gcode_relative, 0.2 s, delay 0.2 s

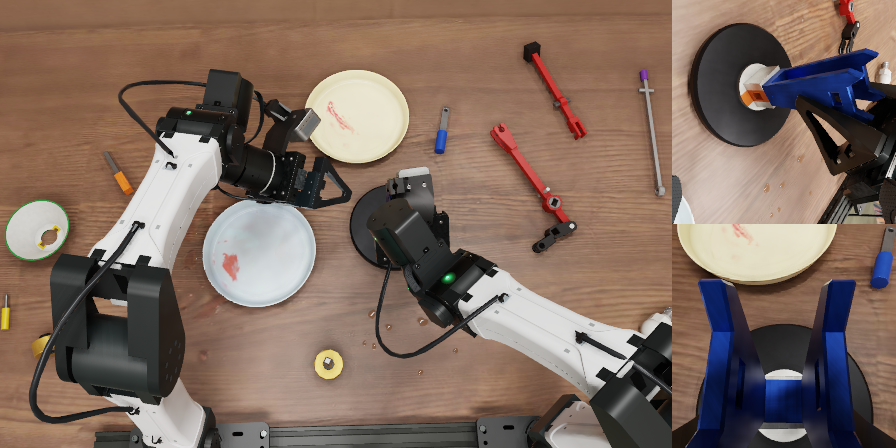R 330 -52 103, 71 8 -70, 12 -99 0, 35. L 340 62 161, -4 -75 -66, -35 -61 71, 94. Camera 36 40 917, 32 1 -95, -2 -100 -1

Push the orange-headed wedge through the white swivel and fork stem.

T1 G91 G1 X0.2 Y0.1 Z0.5 A-0.2 B0.0 C0.0 S51.5
